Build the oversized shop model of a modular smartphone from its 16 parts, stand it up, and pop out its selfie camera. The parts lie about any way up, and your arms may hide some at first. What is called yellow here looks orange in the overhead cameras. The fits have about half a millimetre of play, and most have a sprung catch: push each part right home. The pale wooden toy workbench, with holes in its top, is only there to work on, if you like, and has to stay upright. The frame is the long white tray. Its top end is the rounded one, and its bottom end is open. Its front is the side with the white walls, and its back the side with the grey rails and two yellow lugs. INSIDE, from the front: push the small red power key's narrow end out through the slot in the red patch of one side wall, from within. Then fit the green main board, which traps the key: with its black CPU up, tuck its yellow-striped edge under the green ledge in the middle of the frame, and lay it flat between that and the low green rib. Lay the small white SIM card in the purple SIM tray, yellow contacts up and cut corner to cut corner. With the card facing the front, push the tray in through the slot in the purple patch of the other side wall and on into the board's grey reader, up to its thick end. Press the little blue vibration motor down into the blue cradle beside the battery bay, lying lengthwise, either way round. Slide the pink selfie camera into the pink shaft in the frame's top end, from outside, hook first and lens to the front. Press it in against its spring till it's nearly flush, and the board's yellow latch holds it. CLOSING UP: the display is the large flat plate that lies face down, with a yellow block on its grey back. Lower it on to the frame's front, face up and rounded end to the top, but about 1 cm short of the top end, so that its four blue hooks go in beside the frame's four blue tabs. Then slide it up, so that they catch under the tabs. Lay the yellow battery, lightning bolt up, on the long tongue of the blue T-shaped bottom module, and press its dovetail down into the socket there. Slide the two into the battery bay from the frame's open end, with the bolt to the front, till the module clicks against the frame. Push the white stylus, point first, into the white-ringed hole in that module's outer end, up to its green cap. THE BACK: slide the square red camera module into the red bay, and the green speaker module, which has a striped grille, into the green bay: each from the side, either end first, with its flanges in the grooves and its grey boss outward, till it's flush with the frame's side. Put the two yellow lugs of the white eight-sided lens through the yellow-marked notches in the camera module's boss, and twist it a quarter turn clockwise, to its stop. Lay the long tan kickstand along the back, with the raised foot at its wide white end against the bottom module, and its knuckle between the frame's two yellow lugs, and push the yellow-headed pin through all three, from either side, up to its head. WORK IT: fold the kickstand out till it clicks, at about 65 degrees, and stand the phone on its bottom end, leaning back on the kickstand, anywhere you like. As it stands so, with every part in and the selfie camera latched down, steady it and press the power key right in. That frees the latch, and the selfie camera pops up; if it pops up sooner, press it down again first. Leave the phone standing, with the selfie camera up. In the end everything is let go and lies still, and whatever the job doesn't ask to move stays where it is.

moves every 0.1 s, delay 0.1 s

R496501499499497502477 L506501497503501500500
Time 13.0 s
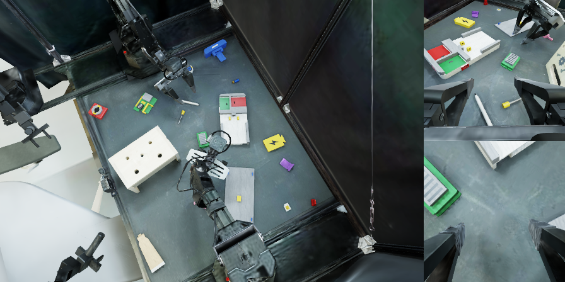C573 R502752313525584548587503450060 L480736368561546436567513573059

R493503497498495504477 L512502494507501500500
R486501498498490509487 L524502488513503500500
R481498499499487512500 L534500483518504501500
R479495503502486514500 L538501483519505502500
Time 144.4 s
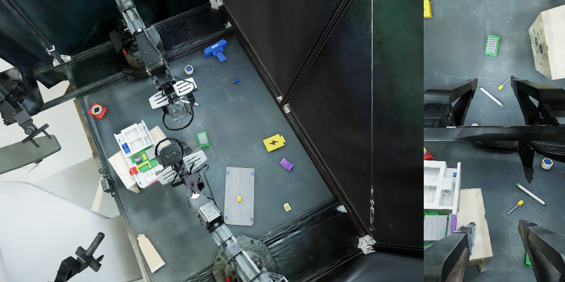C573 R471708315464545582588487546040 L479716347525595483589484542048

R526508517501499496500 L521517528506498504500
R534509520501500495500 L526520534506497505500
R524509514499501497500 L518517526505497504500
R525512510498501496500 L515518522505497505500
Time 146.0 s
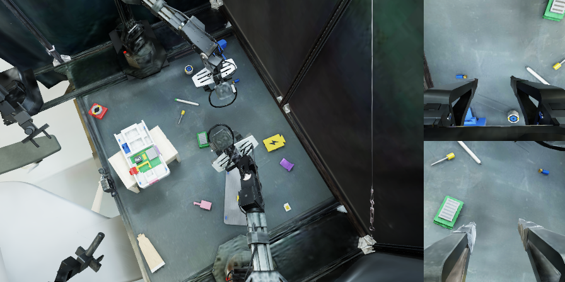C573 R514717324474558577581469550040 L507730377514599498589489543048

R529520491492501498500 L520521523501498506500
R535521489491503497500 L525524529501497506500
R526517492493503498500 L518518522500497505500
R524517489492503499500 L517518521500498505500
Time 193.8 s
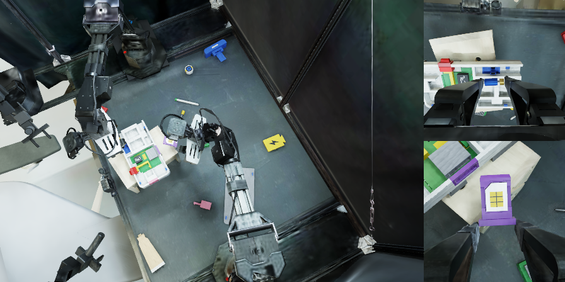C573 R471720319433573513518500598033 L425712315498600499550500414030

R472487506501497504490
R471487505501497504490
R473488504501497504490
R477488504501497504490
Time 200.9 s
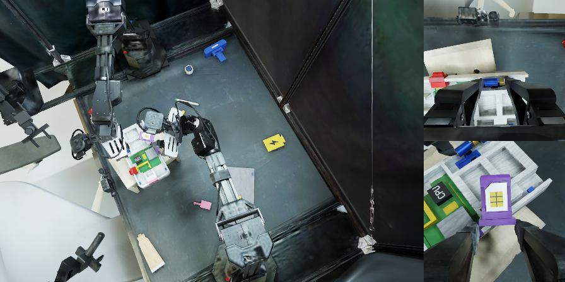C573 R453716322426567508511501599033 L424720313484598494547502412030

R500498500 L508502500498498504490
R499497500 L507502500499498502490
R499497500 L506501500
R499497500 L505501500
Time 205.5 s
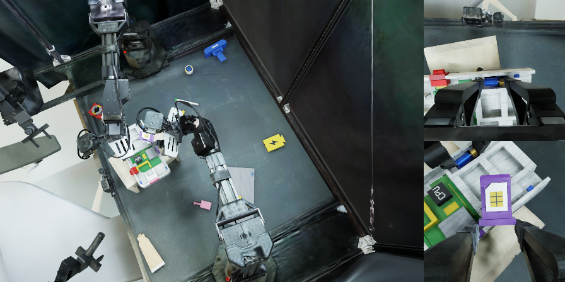C573 R453715322426567508511501599033 L426722313480597490548501412030

R499497500 L499507503
R499498500 L499507503
R499497500 L499506503
R499497500 L499506503
R500498500 L499507503
R499498499 L499506503
R500498500 L499506503
R499498500 L499506503
L499507503
R499498499 L499506503
L499506503
R500497500 L499507503
R500498500 L499507503
R500498500 L499507503
R500498500 L499506503
R500498500 L499506503
R500497500 L499506503
R500498500 L499506503
R499498499 L499506503
L499507503
R500498500 L500506503
R500497500 L499506503
L499506503
L499506503
R500498500 L499506504
R500498500 L499506503
L498505505
R500498500 L498505506
R500498500 L498504506
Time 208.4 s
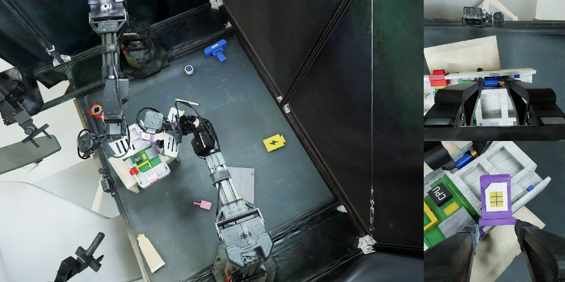C573 R453715322426567508511501599033 L426722313480597489548500412030

R500498500 L498505505
L498505505
L498505505
L498504505
L498504505
L498505505
L498504505
L498505505
L498504505
L498504505
L498505505
L498504505
L498504505
L498504505
L498504504
L499504504
L499504505
L498504504
L498504504
L498504504
L498504504
L499504504
L498504505
L499504504
L498504504
L498504504
L498503505
L498503505
L497501505
L497500506
L497500506
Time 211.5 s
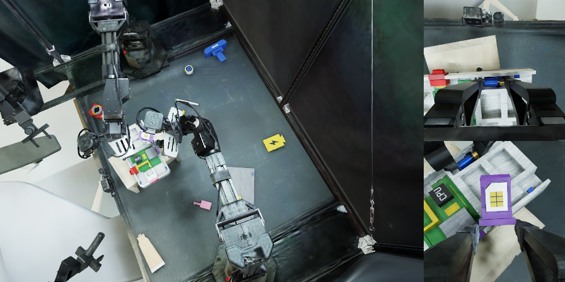C573 R453715322426567508511500599033 L426722313480597489548500412030

L498499505
L497500505
L498499502
L497498501
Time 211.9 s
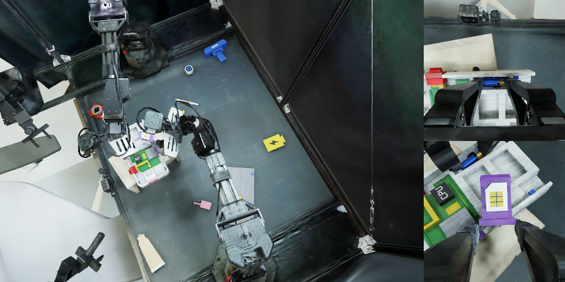C573 R453715322426567508511500599033 L426723314479597491548502412030

L498498501
L498498501
L497498501
L498499502
L498498501
L498498501
L498499501
L498499501
L497499501
L498498501
L498499501
L498499501
L498498500
L499498499
L499498500
L499499500
L499500500
L499501500
L499502499
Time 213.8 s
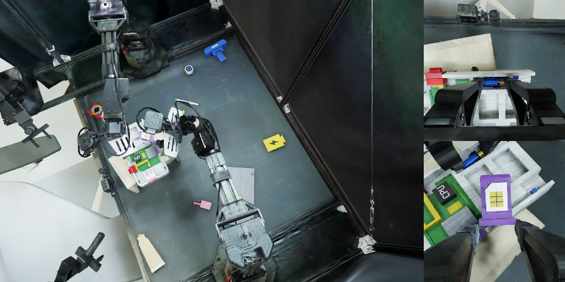C573 R453715322426567508511500599033 L425723315480597491548502412030

L498503500
L498504499
L498503499
L499503499
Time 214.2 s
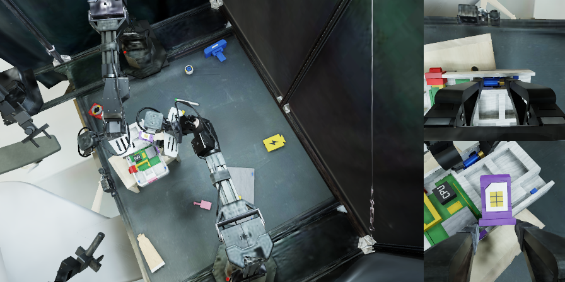C573 R453715322426567508511500599033 L425723315480597490548501412030

L498503499
L498503499
L499503499
L499503499
L499503499
L498503500
L499503500
L499503500
L499503499
L499503500
L499502500
L498503500
L499503500
L499503500
L499503500
L499503500
L499503500500500500514
L499503500500500500507
L499502500
L500503500
L499502500
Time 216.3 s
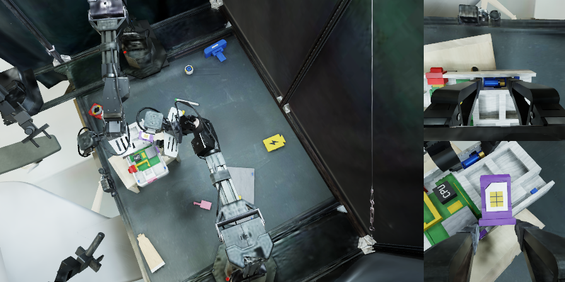C573 R453715322426567508511500599033 L425723315480597490548501412035

L499503501
L500498500
L499495500
L501488500
L502482499
L502480497
L502481496
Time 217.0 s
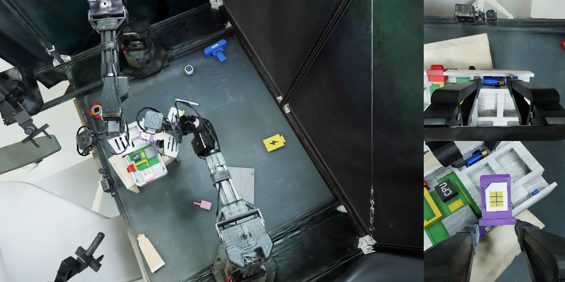C573 R453715322426567508511500599033 L425721316479598493548504412035

L502485495
L503488495
L503489495497499500500
L503489495497499500500
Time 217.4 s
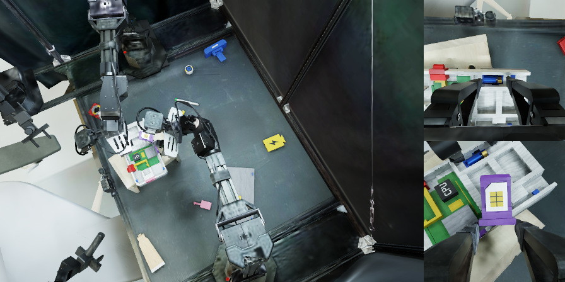C573 R453715322426567508511500599033 L425720316479598494547504412035

L503490495497499500500
L503490495497499500500
L503491495497499500500
L503491495497499500500
L503491494496499500500
L503491494497499500500
L503491495497499500500
L502491495497500500500
L503492495497500500500
L503491495497499500500
L503492495497499500500
L503492495497500500500
L502492495497500500500
L503491495497499500500
L503492495497499500500
L503492495497499500500
L503492495497500500500
L503492495497499500500
L503492495
L503492495497499500500
L503492495497499500500
L503491495497499500500
L503491495497499500500
L502492495
L503492495497499500500
L505492495498500498472
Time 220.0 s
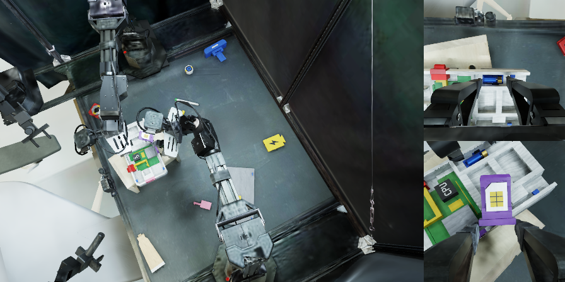C573 R453715322426567508511500599033 L425719316479598494547504412035

L506493495499502496472
L508493495499502495484
L507493495500503495500
L506493495499502496500
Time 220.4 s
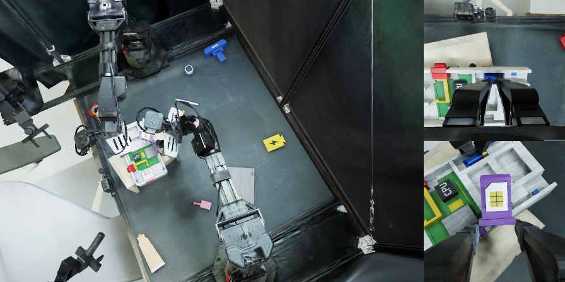C573 R453715322426567508511500599033 L426719316483598496546504411004

L505493495
L504492495497500499500
L503493495497500500500
L503495495497500500500
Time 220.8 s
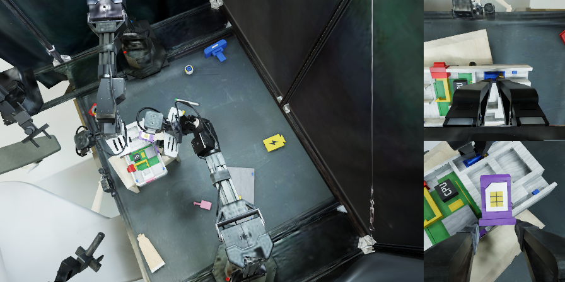C573 R453715322426567508511500599033 L426719316485599497545504411004

L502498495
L503499496
L503501497
L503503498
L503503497
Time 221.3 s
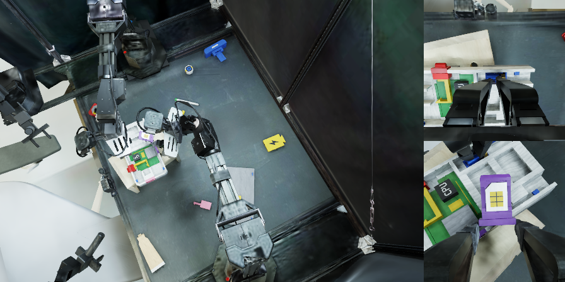C573 R453715322426567508511500599033 L426720316485599496545503411004

L503503497
L503504498
L503504498
L502506499
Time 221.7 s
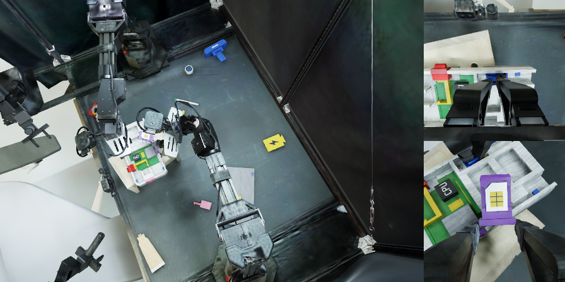C573 R453715322426567508511500599033 L426721315485599495545502411003

L503505499
L503505499
L504505499
L503505499
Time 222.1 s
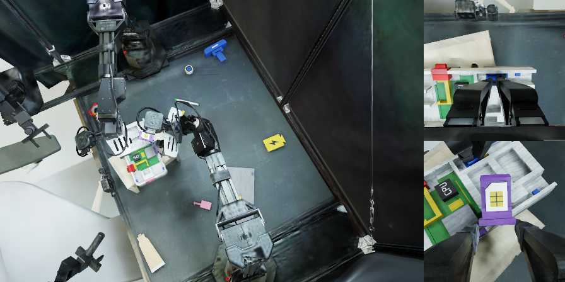C573 R453715322426567508511500599033 L426721315485599494545502411003

L504504499
L503505499
L503504499
L504505499
L504504499
L504504499
L504505499
L503505499
L503504499
L503505499
L504504499
L504505498
L504506498
L505509498
L505510498
L505509498
L505508498
L505501498
L505494499
L505486499
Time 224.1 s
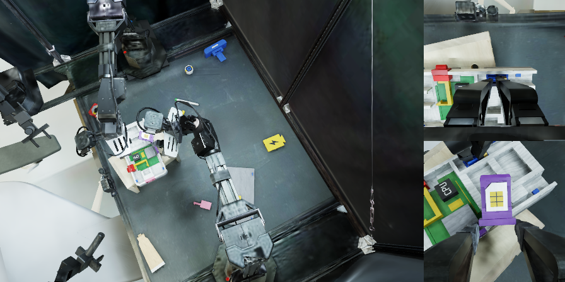C573 R453715322426567508511500599033 L426721315484599494545502410003

L504477498
L504475497
L504478496
L503485495497499499500
